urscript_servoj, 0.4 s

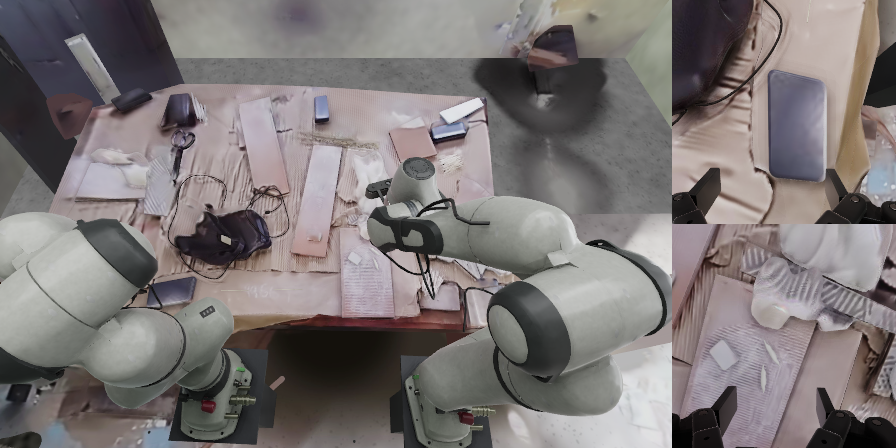R joints 26 -14 -6 -157 1 148 -3, 387 -159 154, 9 5 -99, 37 -93 -2, 70. L joints 44 -14 6 -163 -19 144 143, 242 541 108, 11 -20 -97, -98 -20 -7, 88. Camera -145 -18 1109, 51 1 -86, 4 -100 1
servoj([0.4510, -0.2464, -0.1044, -2.7345, 0.0179, 2.5820, -0.0588]) # right
rq_move(54) # right
servoj([0.7635, -0.2487, 0.1124, -2.8530, -0.3236, 2.5166, 2.4987]) # left
rq_move(0) # left

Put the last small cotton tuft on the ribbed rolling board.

servoj([0.4472, -0.2540, -0.1105, -2.7241, 0.0165, 2.5609, -0.0642]) # right
rq_move(0) # right
